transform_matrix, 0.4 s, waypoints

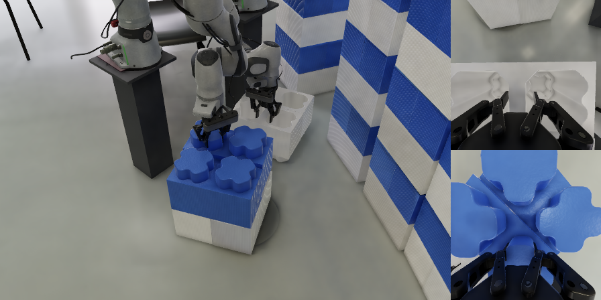R 342 -293 343, 0 0 -100, -35 -94 0, 55. L 251 104 172, 2 -13 -99, -97 -24 1, 63. Camera 1208 -1091 1353, -53 52 -67, 72 69 -4
right matrix: 0.937 -0.350 -0.004 0.342 -0.350 -0.937 0.004 -0.293 -0.005 -0.002 -1.000 0.343; gripper: 0.055
left matrix: 0.243 -0.970 0.019 0.251 -0.961 -0.243 -0.131 0.104 0.132 0.014 -0.991 0.172; gripper: 0.063

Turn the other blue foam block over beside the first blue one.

right matrix: 0.941 -0.337 -0.005 0.341 -0.337 -0.941 0.004 -0.292 -0.006 -0.002 -1.000 0.326; gripper: 0.082
left matrix: 0.254 -0.967 0.032 0.257 -0.958 -0.256 -0.131 0.102 0.135 0.003 -0.991 0.168; gripper: 0.020
